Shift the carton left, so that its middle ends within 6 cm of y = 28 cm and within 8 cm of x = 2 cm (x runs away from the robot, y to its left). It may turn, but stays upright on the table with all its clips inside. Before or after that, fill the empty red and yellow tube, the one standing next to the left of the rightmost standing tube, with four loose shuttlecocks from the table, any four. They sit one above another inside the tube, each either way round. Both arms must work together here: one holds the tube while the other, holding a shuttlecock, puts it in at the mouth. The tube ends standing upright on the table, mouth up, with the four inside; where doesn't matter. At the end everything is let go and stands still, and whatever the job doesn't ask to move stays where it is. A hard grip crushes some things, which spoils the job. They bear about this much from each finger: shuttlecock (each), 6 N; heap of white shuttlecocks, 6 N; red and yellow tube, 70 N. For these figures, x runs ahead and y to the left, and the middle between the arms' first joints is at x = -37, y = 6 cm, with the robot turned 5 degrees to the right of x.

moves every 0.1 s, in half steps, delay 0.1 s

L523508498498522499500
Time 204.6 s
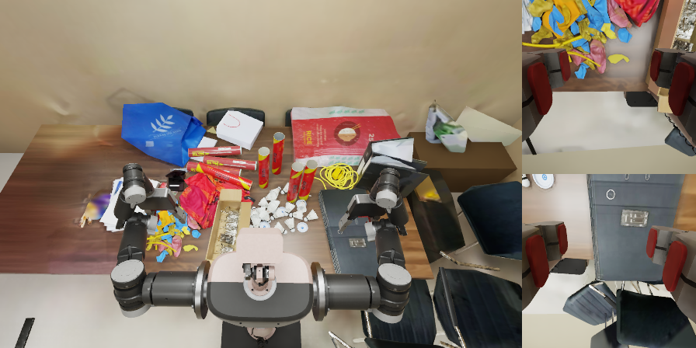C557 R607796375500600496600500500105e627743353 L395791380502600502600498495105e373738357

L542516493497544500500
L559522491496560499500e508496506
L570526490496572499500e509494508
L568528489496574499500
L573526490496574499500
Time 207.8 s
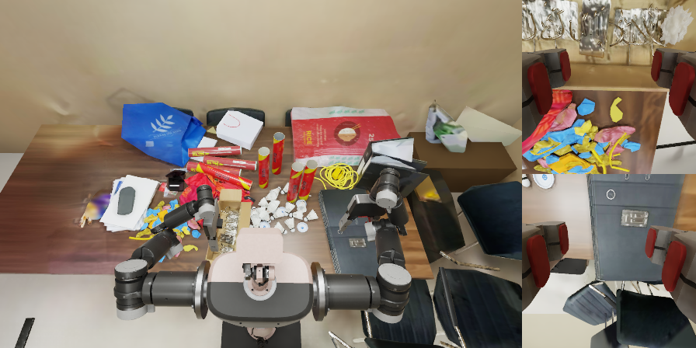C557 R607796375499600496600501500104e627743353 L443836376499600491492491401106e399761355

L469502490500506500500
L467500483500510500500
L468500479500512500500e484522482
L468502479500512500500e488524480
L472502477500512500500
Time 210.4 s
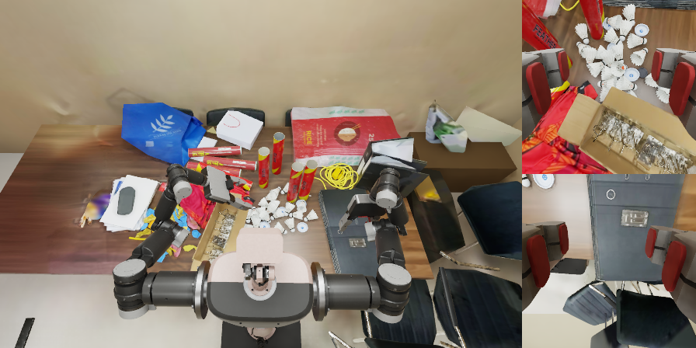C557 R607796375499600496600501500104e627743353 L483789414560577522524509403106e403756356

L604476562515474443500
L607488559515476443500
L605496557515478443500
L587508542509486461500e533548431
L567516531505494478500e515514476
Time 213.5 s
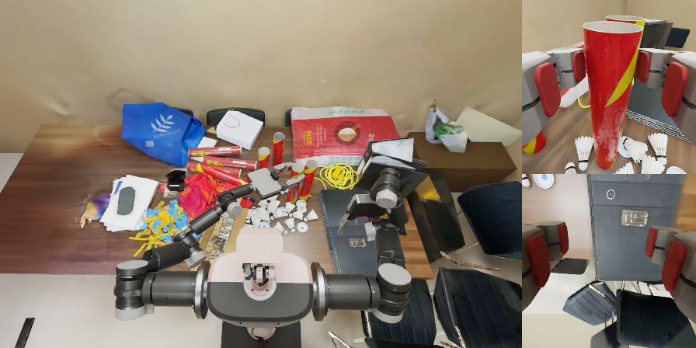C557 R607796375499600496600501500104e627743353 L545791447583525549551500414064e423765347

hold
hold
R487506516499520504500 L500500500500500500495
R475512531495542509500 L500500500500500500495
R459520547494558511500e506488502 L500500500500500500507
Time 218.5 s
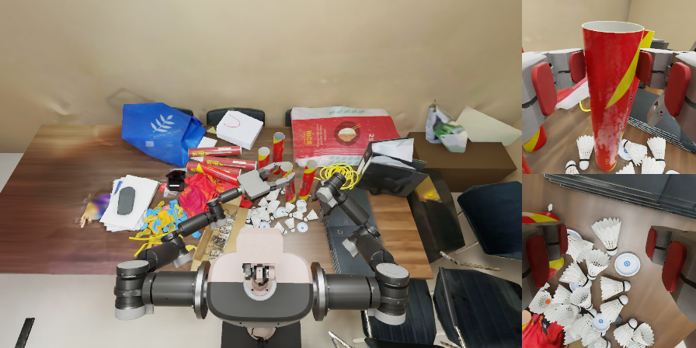C557 R574836414496599514524514404105e606758354 L533790448586512550551490415058e409769348

Le509492502
Le507492503
Le506492502
Le509492502
Le509492502
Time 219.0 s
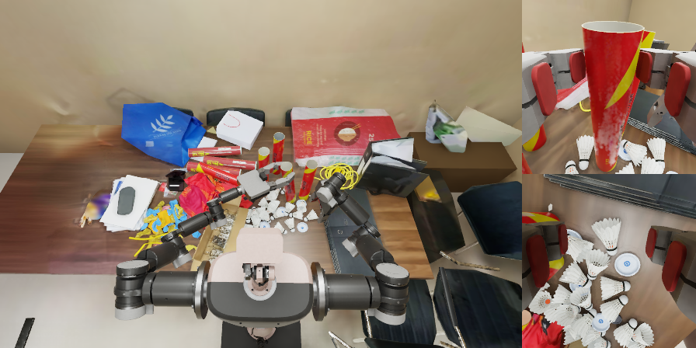C557 R574836414496599514524514404105e606758354 L533790448586512550551490415058e409769348

Le507492503
Le506492502
Le509492502
Le509492502
Le506492502
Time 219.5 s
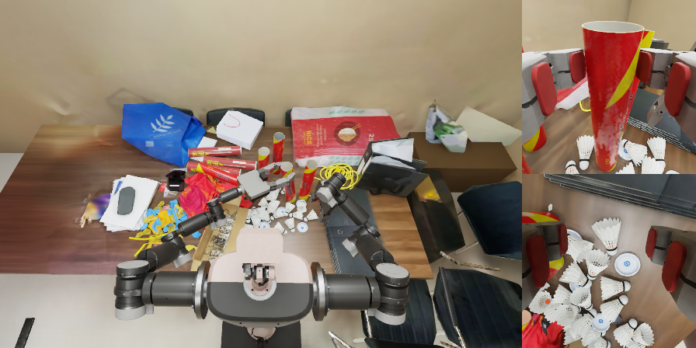C557 R574836414496599514524514404105e606758354 L533790448586512550551491415058e409769348

Le507492503
Le509492502
Le507492503
Le506492502
Le509492502
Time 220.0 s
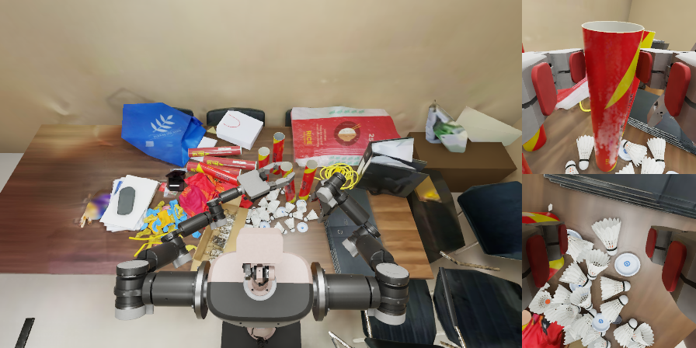C557 R574836414496599514524514404105e606758354 L533790449586512550551490415058e409769348

Le509492502
Le507492503
Le507492503
Le507492503
Le507492503
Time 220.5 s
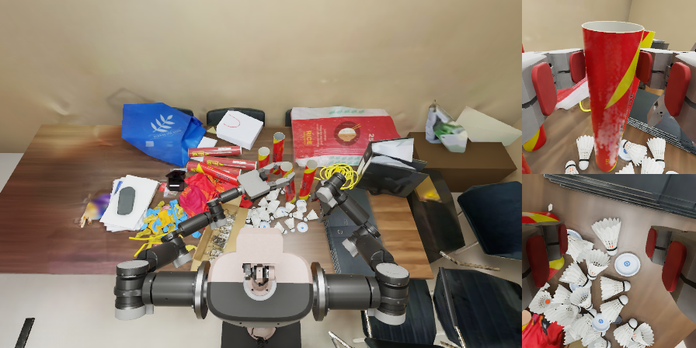C557 R574836414496599514524514404105e606758354 L533790448586512550551490415058e409769348

Le509492502
Le509492502
Le506492502
Le506492502
Le509492502
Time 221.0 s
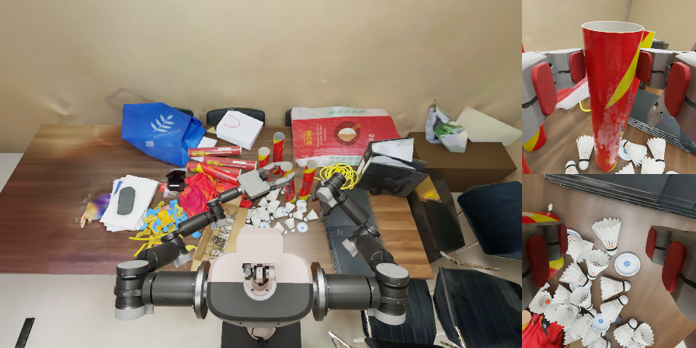C557 R574836414496599514524514404105e606758354 L533790449586512550551490415058e409769348

Le509492502
Le507492503
Le506492502
Le509492502
Le509492502
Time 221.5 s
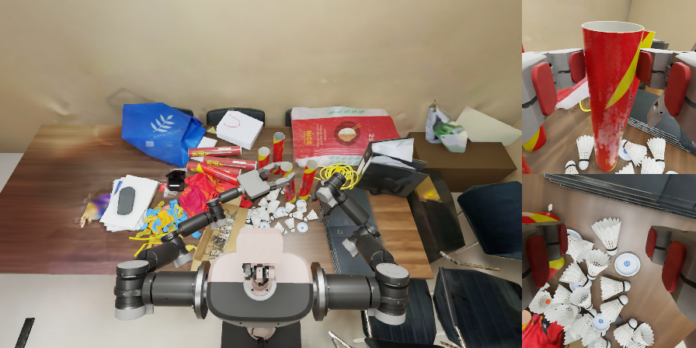C557 R574836414496599514524514404105e606758354 L533790448586512550551490415058e409769348

Le507492503
Le506492502
Le507492503
Le509492502
Le509492502
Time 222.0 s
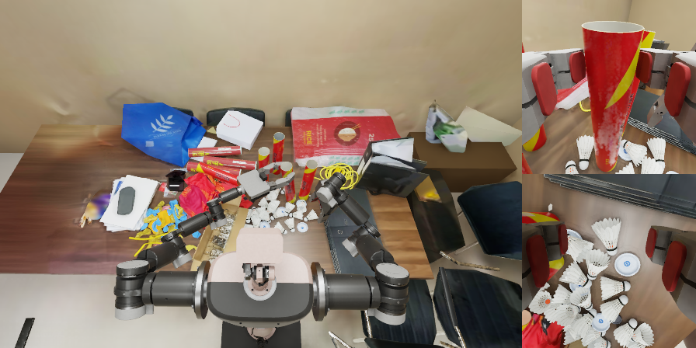C557 R574836414496599514524514404105e606758354 L533790448586512550551490415058e409769348

Le507492503
Le507492503
Le507492503
Le507492503
R501522506500494500495
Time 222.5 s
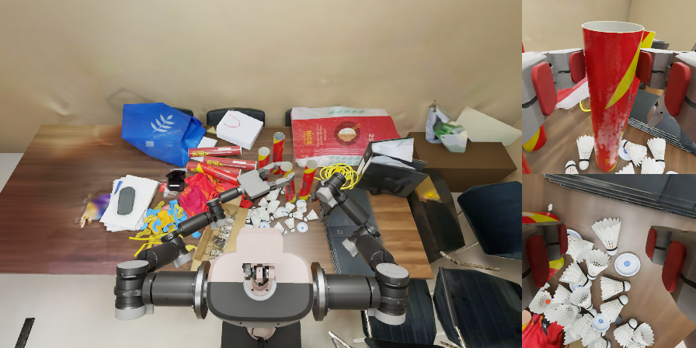C557 R574836414496599514524514404105e606758353 L533790449586512550551490415058e409769348

R500542510500490500495
R501550511500490500495
R504552511500490500495
R502548510498490499495
R501546508498492499495
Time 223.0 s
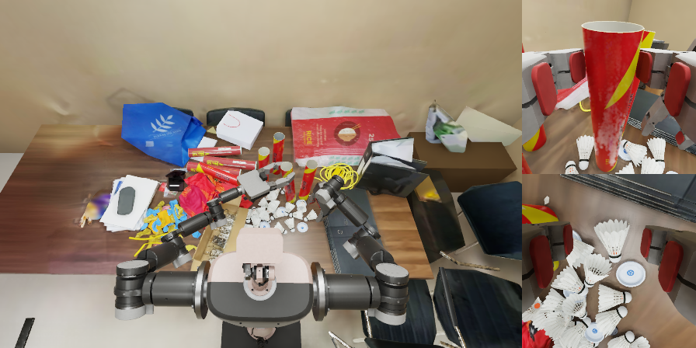C557 R574847418494599514533515407090e606760352 L533790449586512550551490415058e409769348

R503534505500496500495
R500524503499498502495
R500522503
R502522501
R499522502
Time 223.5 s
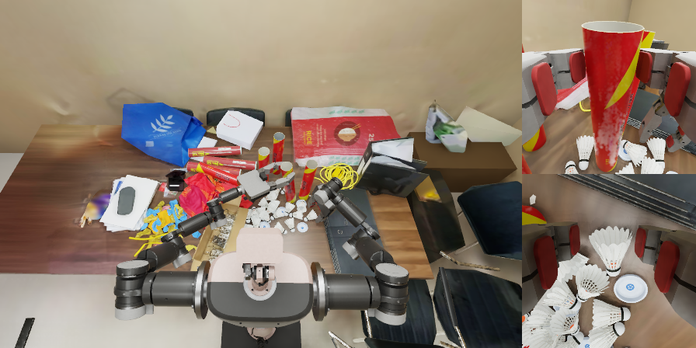C557 R575855419494599513536514408077e606761352 L533790448586512550551490415058e409769348

R499522502
R499512502500500500495
R500502500500500500495
R500500500500500500495
R500500500500500500495
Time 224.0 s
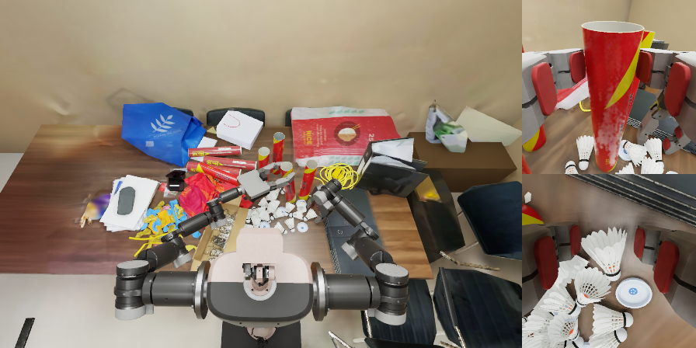C557 R574858420493599513536515408071e605761352 L533790448586512550551490415058e409769348

R500500500500500500495
R500500500500500500495
R500500500500500500496
R500500500500500500495
R500500500500500500506
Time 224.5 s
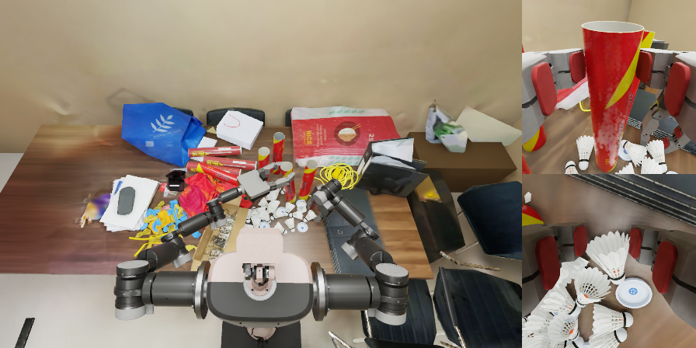C557 R574858420493599513536515408055e605761352 L533790448586512550551490415058e409769348

hold
hold
hold
hold
R498468499
R497438497
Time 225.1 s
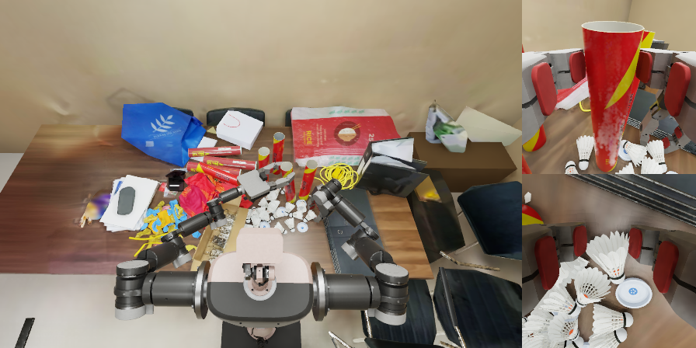C557 R575857419494599512536514408053e605760352 L533790448586512550551490415058e409769348

R485406506504494501500
R477384509509488502500
R469376516513484503500
R465376518516482503500
R461378520519476502500
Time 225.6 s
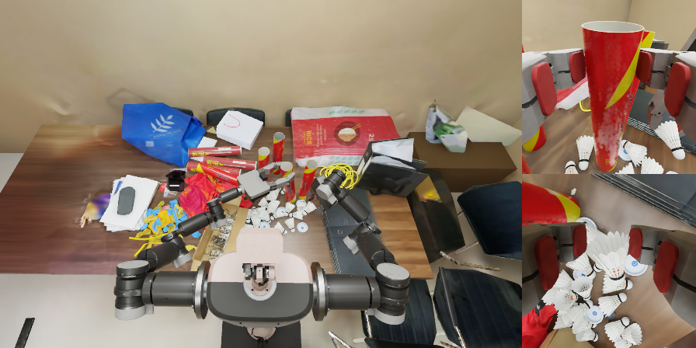C557 R569830421491598519545521413053e606754356 L533790448586512550551490415058e409769348

R458380520520472504500
R454382522524468502500
R453380526530464501500
R450384526533460501500
R449386528537456499500
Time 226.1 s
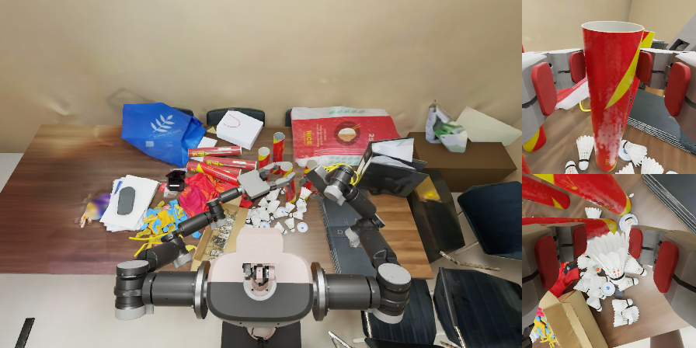C557 R558800427482592535565538434053e606745359 L533790448586512550551490415058e409769348

R448390530545450495500
R445394530549446494500
R448406530552448490500
R449418531554448490500
R450432529557450487500
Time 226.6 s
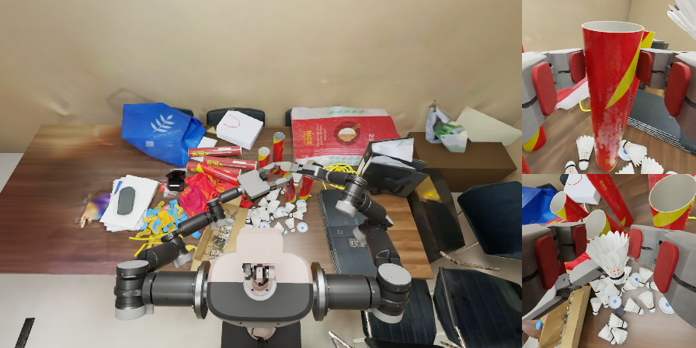C557 R541768436461570560587549500053e615744358 L533790448586512550551490415058e409769348

R456446532558454485500
R456466532557454484500
R459482534559458484500
R467510535543472488500
R471534533528482491500
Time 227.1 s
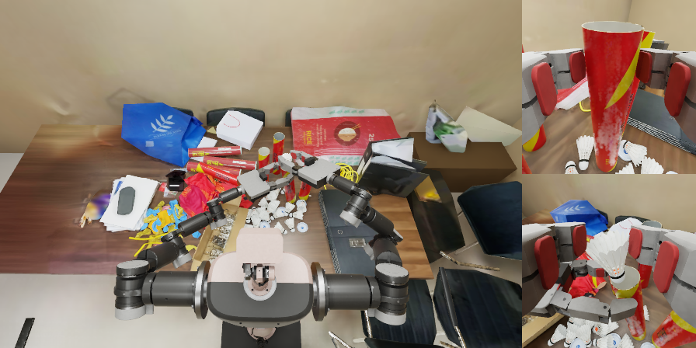C557 R527755445439539569579519559053e625757348 L533790448586512550551490415058e409769348

R485522519514490496500
R500512503e508498496
hold
hold
hold
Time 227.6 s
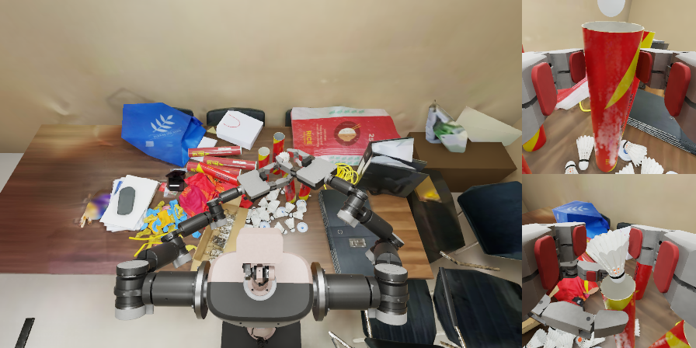C557 R525760449436535569576511565053e627761345 L533790448586512550551490415058e409769348

hold
R507516501
R513532500
R513538500
R513542500e528500481
R512542502e531494484
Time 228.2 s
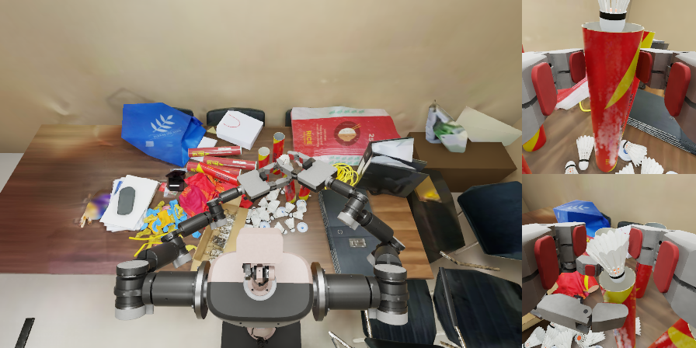C557 R526764448436534568575511565053e629764342 L533790448586512550551490415058e409769348

R513544503
R507524501
R503508500
hold
hold
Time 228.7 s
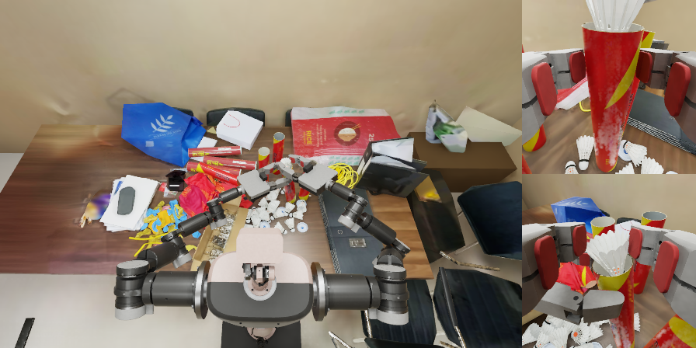C557 R528771449436534568575512565053e633764339 L533790448586512550551490415058e409769348

hold
R500500500500500500524
R500500500500500500524
R500500500500500500506
Re513486503
R511490483481510510500e513480506
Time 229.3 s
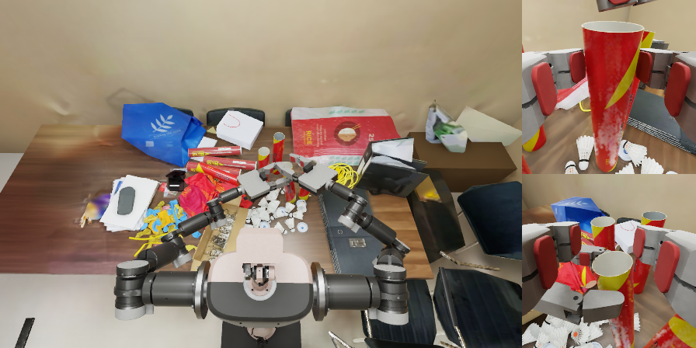C557 R528771449436534568575512565071e633763340 L533790448586512550551490415058e409769348

R525486466464518519500
R518480465454526527500
R515484469445532533500
R515490469442534533507
R508484465444536534508
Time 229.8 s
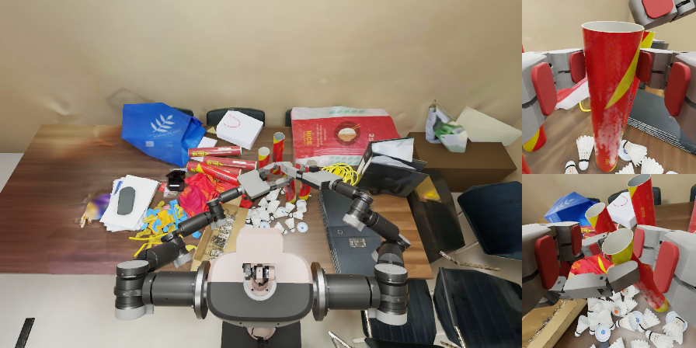C557 R534770440442550565580551532075e631758344 L533790448586512550551490415058e409769348

R511492465444538531508
R509496461445540530510
R506502458444542527509
R505508455446544525508
R505518455447548524510
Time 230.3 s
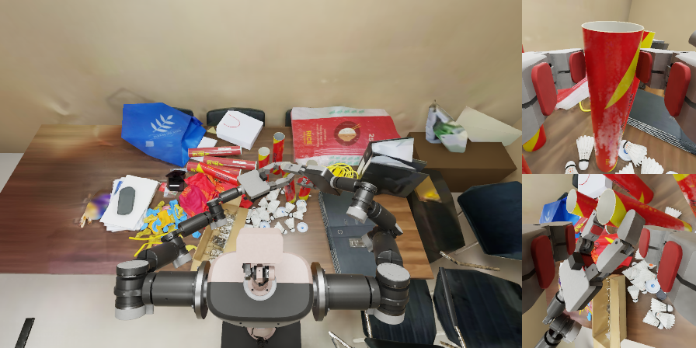C557 R537771428448567553561573468090e622749354 L533790448586512550551490415058e409769348

R504528451445548523509
R499540448446550518510
R497552446448552517507
R495570442450552514500
R494586441450554511500
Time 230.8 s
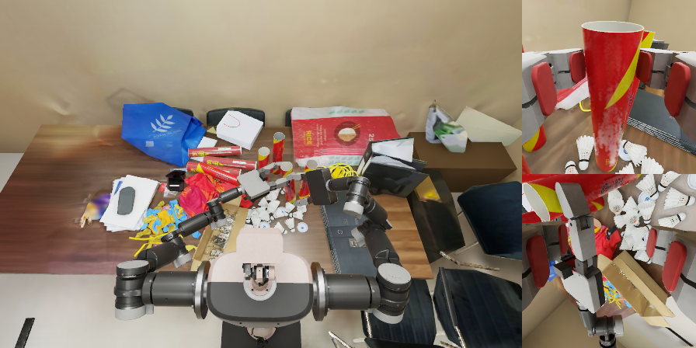C557 R537783412456582537518548414106e612747357 L533790448586512550551490415058e409769348

R491600444454552506500
R490608448456548503500
R485614455463544501500
R485618462467542499500e460560470
R479618478476530498500e467556468
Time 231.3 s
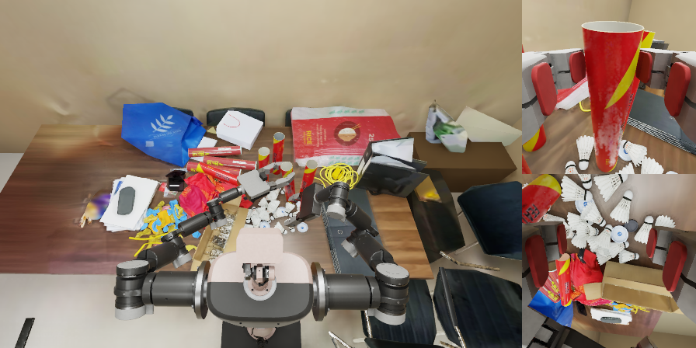C557 R534812397465592518474509404106e603759354 L533790448586512550551490415058e409769348

R471618494486518499500
R478596505494510498500
R481574510
R492538509
R502508504
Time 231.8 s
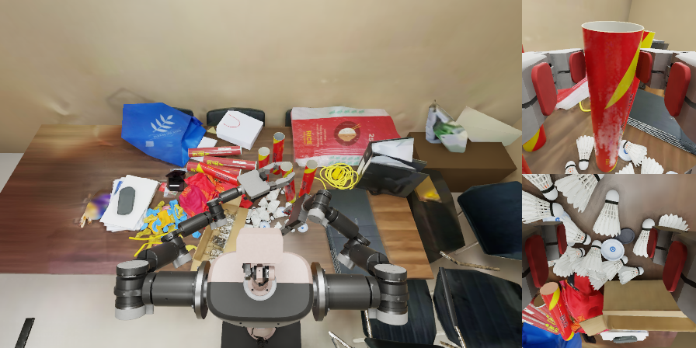C557 R528836396467594513463500407106e598769347 L533790448586512550551490415058e409769348

R503500505
R504500508
R504500508
R504500508
R502500504
hold
